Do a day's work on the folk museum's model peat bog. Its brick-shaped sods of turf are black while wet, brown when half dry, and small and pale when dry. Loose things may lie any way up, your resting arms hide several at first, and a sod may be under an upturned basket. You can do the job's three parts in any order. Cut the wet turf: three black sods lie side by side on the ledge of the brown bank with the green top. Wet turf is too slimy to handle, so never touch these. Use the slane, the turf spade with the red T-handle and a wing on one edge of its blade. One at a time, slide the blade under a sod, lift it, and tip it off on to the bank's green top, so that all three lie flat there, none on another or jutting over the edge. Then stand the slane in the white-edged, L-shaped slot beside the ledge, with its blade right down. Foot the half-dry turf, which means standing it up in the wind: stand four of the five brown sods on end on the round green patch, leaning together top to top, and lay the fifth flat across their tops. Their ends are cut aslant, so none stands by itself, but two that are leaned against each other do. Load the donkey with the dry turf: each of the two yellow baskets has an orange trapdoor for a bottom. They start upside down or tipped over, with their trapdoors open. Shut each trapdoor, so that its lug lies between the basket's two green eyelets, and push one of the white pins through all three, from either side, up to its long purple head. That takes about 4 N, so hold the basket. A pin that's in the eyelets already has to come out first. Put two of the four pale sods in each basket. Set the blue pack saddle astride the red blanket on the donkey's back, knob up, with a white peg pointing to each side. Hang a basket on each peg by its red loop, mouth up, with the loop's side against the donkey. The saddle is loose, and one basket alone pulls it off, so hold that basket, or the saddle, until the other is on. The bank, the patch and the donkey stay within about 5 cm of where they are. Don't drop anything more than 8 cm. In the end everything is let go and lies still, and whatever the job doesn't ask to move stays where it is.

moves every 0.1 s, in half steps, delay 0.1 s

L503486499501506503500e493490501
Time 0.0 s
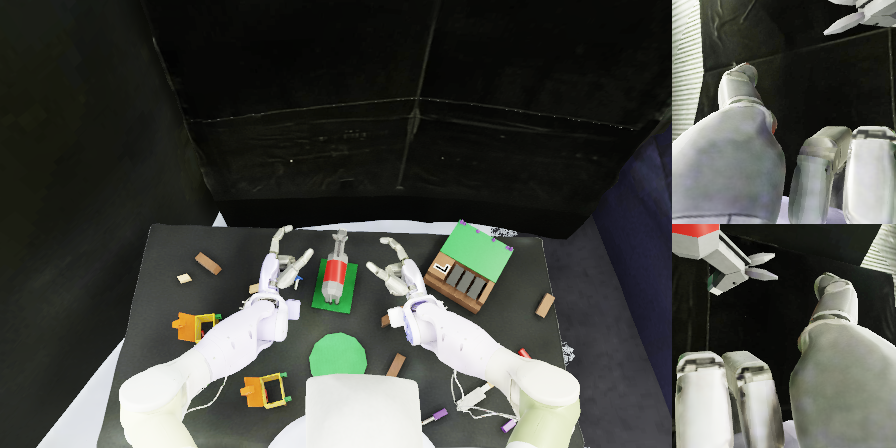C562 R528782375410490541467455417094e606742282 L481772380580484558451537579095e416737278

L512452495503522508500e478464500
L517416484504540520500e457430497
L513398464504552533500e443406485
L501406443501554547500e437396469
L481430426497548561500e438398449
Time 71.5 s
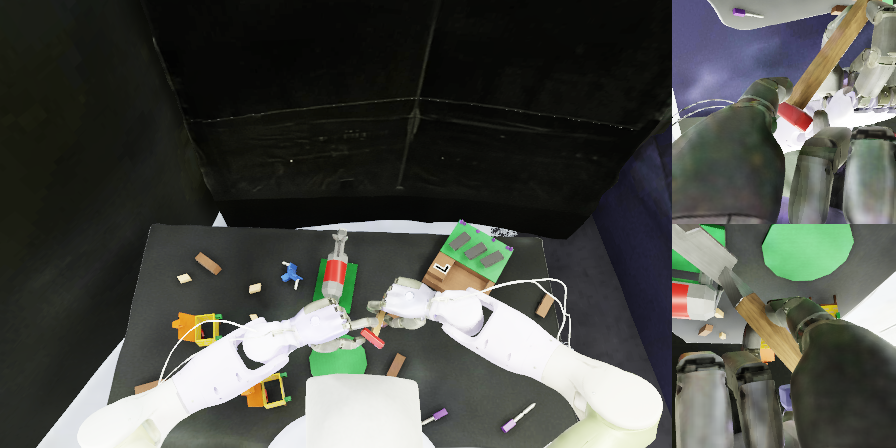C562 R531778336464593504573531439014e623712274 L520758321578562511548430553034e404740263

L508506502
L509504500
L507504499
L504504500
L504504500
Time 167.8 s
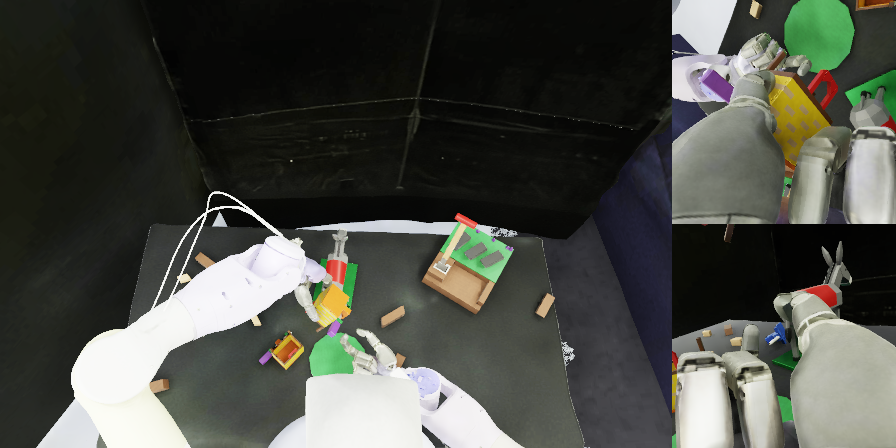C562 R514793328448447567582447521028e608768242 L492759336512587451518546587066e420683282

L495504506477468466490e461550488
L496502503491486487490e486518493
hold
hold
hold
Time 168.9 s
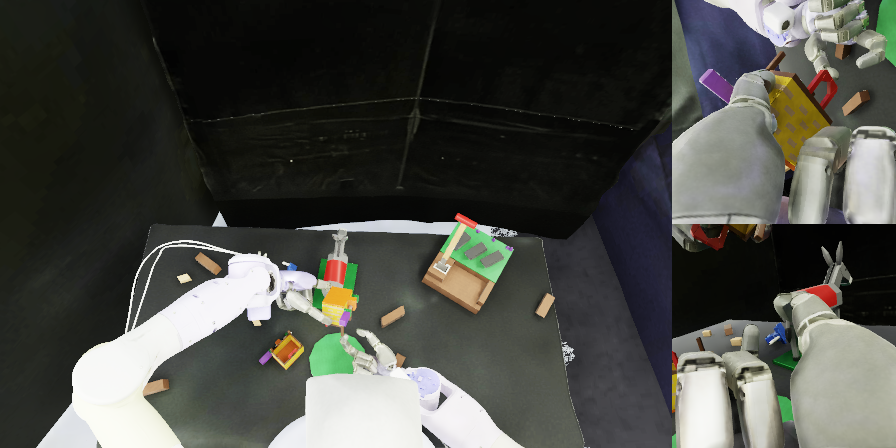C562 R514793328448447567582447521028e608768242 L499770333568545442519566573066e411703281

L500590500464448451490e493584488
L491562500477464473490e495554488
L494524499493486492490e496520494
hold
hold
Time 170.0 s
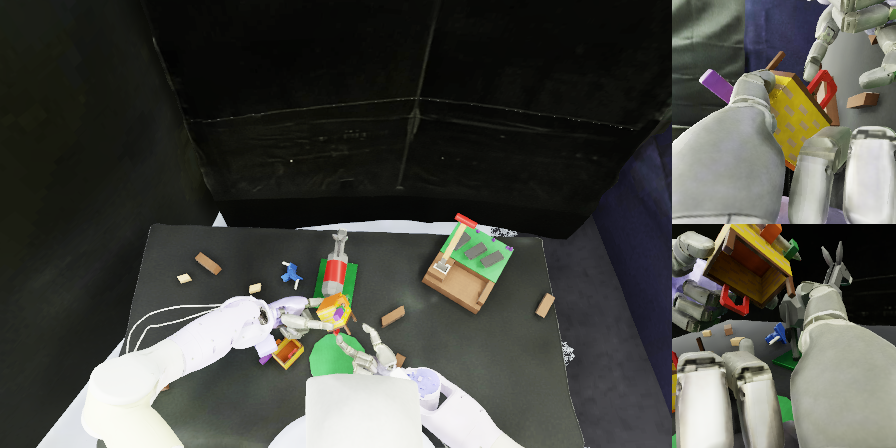C562 R514793328448447567582447521064e608768242 L499785333592510461518575563066e409718279

hold
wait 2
R494492508
R488486516502504501500
R488486516
R487488514
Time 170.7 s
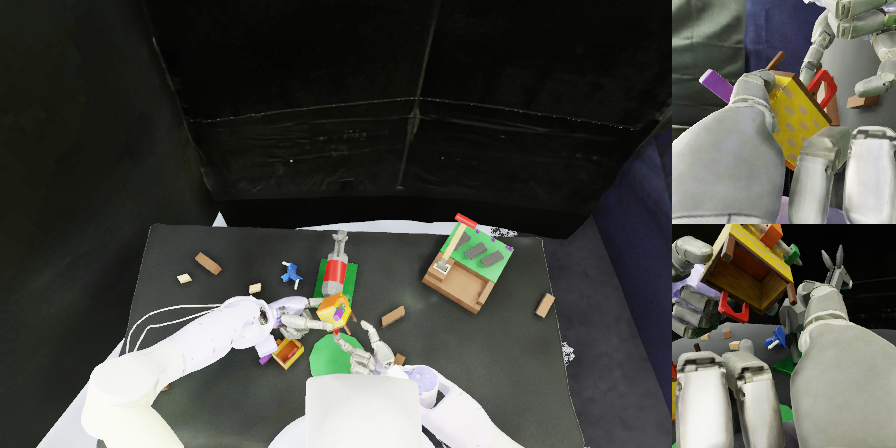C562 R512791329449446567582447519065e607769243 L499785333592510461518575563066e409718279

R487484518502502501500
R488486514
R488488514500502500500
R487486518500502500500e496498522
R489486517e497496521
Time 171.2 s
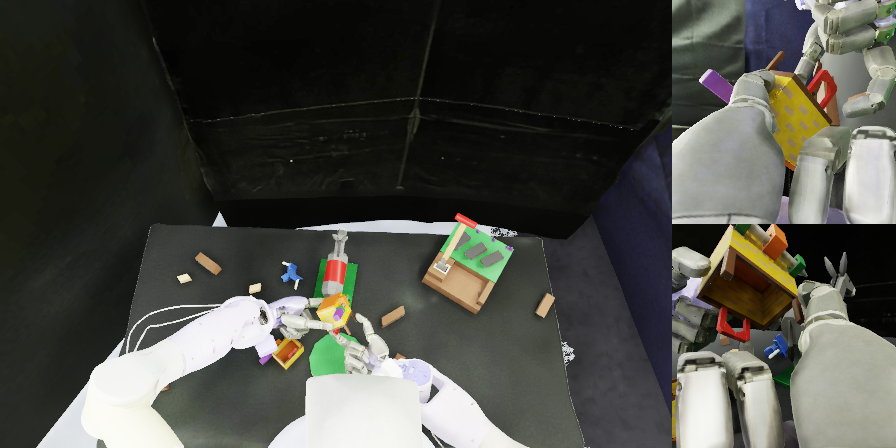C562 R509788333450446568583447518066e604770245 L499785333592510461518575563066e409718279

R491486518
R487486518
R490486515
R496492509
hold
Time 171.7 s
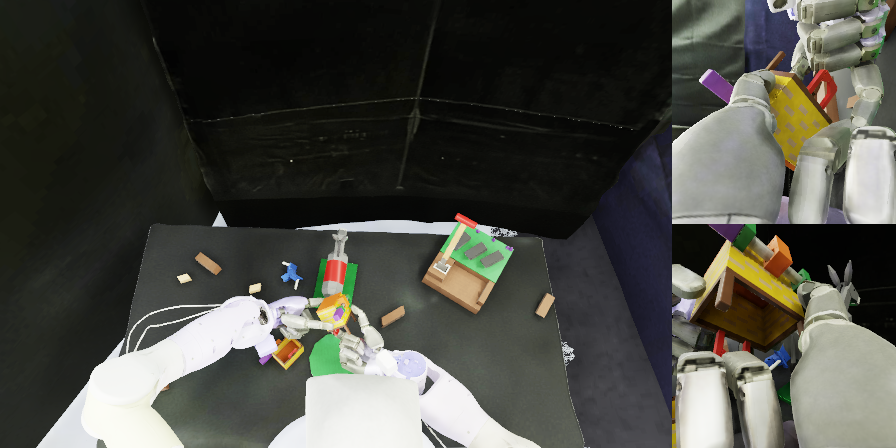C562 R506785337451445568583447518066e603770249 L499785333592510461518575563066e409718279

hold
hold
R500500500500502500463
R500500500500502500463
R500500500499500502485
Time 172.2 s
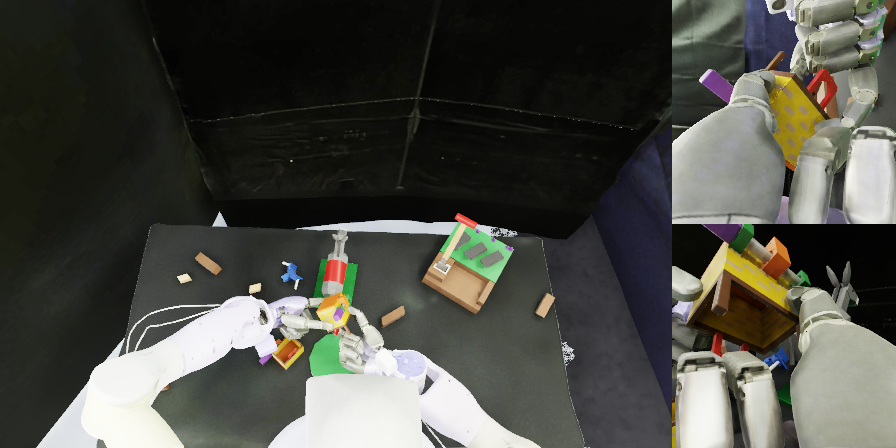C562 R506784338451445568583447517047e602770249 L499785333592510461518575563066e409718279

R500500500500500500485
R501500498500500500485
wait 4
L500500500500500500523
L500500500500500500523
L500500500500500500515
hold
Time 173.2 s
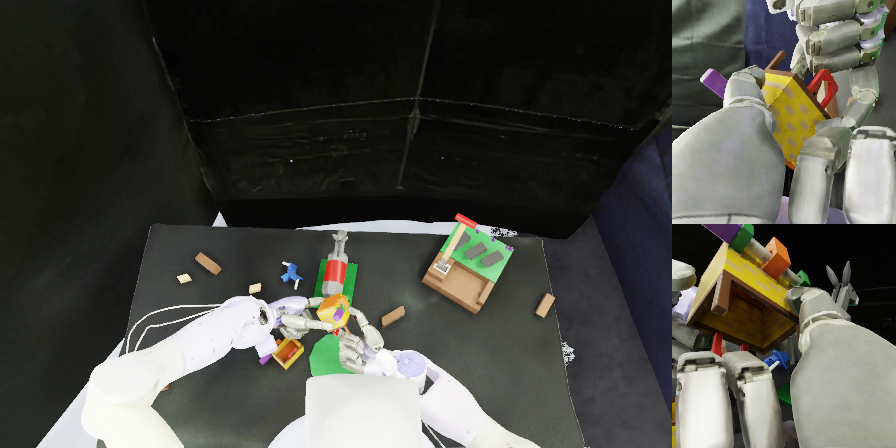C562 R506785337451445568583447517047e602770249 L500785333592510461518575563082e409718279

hold
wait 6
L479500510e498498499
L433496532e495492497
L398490544e492486494
L414490534e494488495
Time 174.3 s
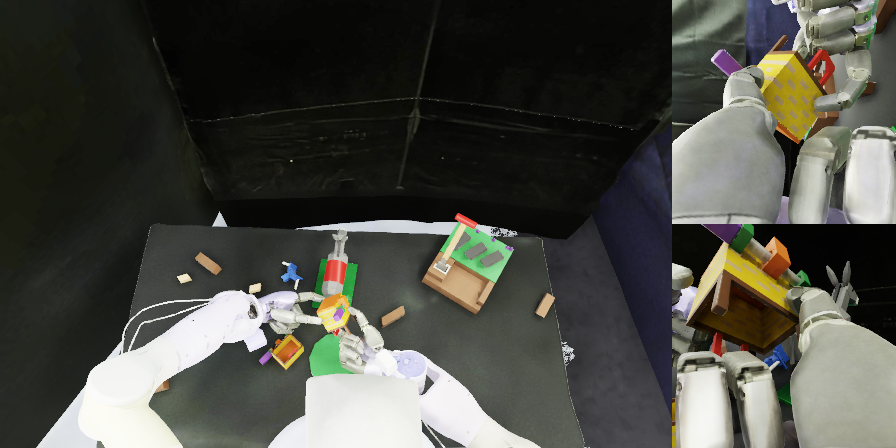C562 R506785337451445568583447517047e602770249 L490784337592510461519575563083e409717279

L463494513e498494499
L495498502
L500500500
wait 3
L480502508e503500504
L432500529e509498509
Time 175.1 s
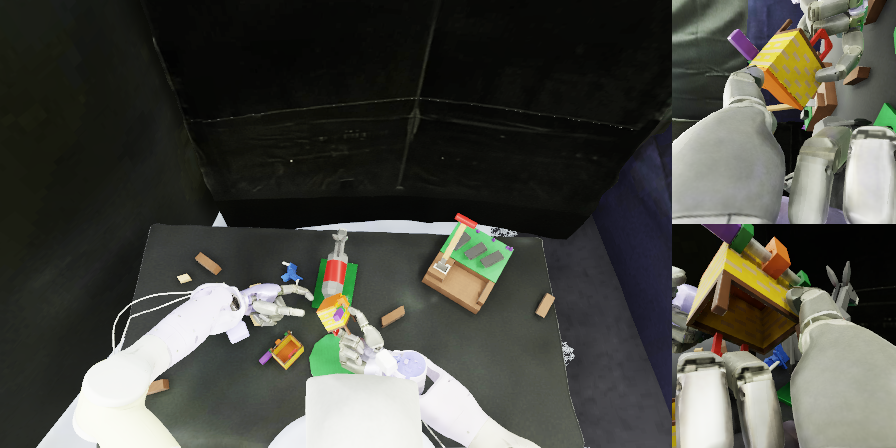C562 R506785337451445568583447517047e602770249 L481783341592510461518575563083e408715278

L398490544e512496512
L416486535e511496510
L466492515e506498505
L496498503
hold
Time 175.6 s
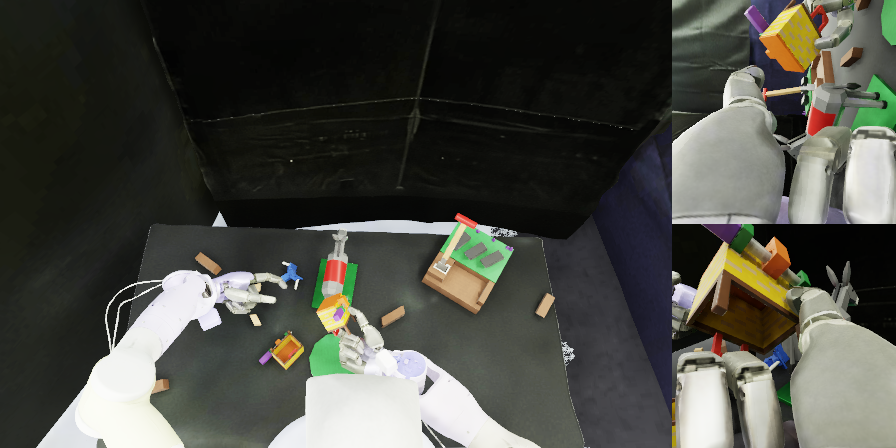C562 R506785337451445568583447517047e602770249 L465782348592510462518575563083e410715280

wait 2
R497500501e499500502
R494498499505498498490e498500504
R490494497510498494490e499500506
R485490495513496491490e499498511
R480488495516494490490e497496514
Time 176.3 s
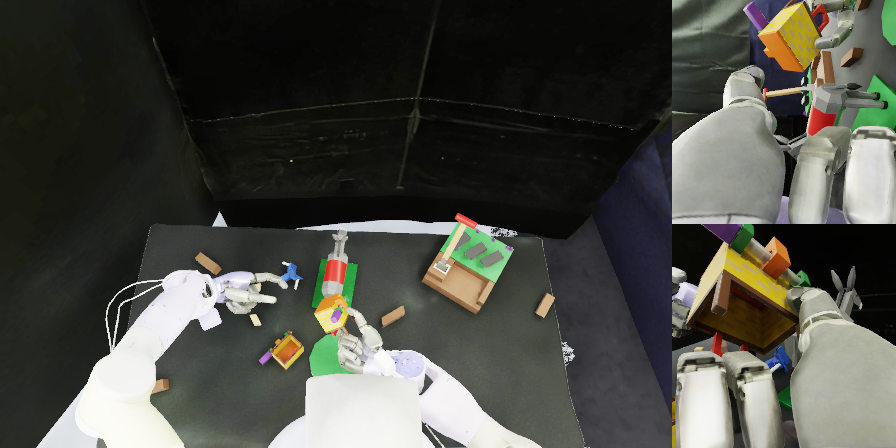C562 R505784337449444565581444516047e602770250 L465782348592510461518575563083e410715280

R476484495520494487490e497496516
R473482491523494485490e497496519
R470482489529492483490e497494521
R466480488532490480490e497492525
R465478485537490480490e496490527
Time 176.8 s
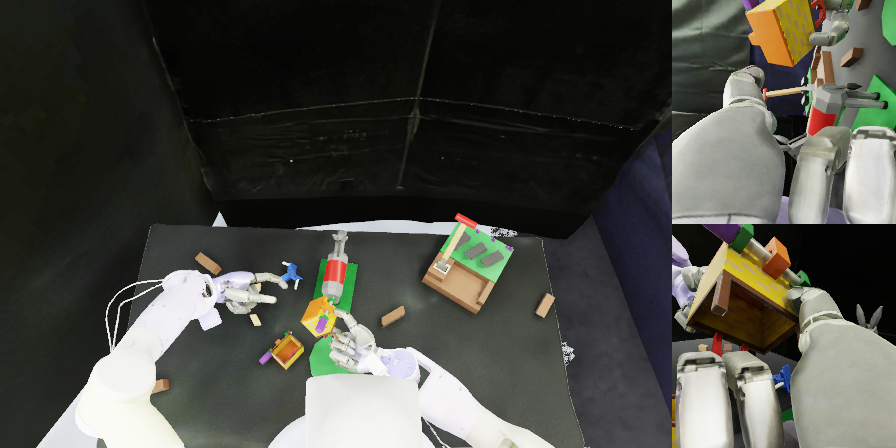C562 R498780334436439548571430507047e602768255 L465782348592510461518575563083e410715280

R464476482539490479490e496490527
R461476479542488478490e497488530
R460478478546488478490e495486533
R461478474549488477490e495484533
R462478473551486478490e495482533
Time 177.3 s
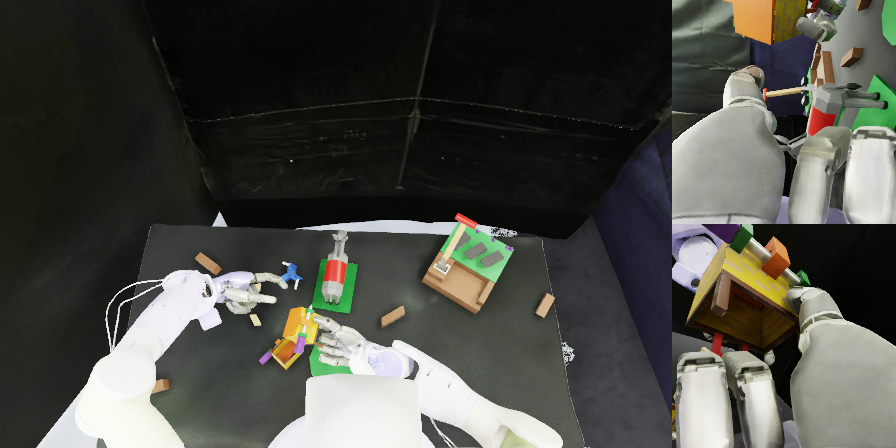C562 R488774328420442516556419483047e601765263 L465782348592510461518575563083e410715280

R464482469554484480490e495480533
R466484465557484479490e497478534
R468488464557482479490e497476534
R471490464559482480490e497476534
R472496462562480479490e495474533
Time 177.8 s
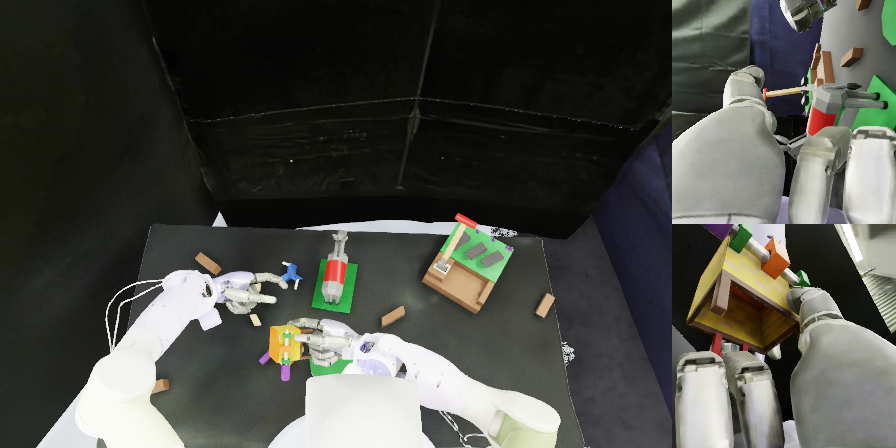C562 R479771319411462476545426449047e600760271 L465782348592510461518575563083e410715280

R477502460563478480490e495472533
R482506460562476482490e497470534
R488512461562476482490e496468531
R492516462562474482490e496466531
R497524465560472483490e497466530
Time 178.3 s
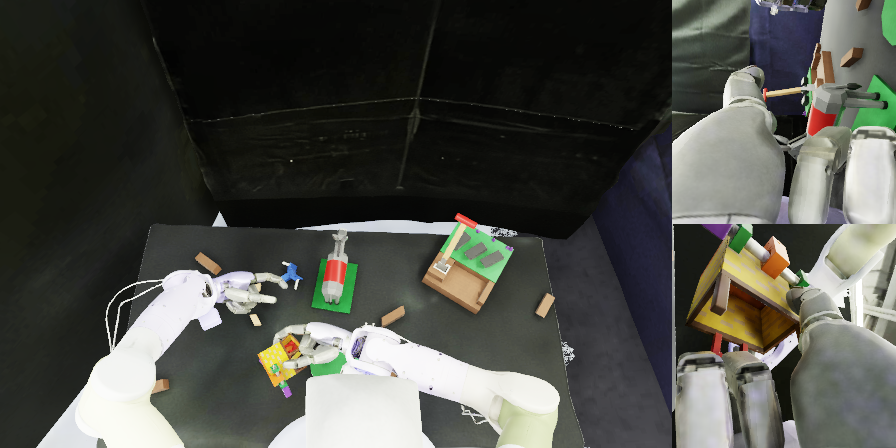C562 R474773308416503446548457424047e599752280 L465782348592510461518575563083e410715280

R503528470560472483490e496466527
R510532476558472482490e497464525
R514534480558470482490e497464525
R520538483556470481490e497464523
R525540490553470479490e498464521
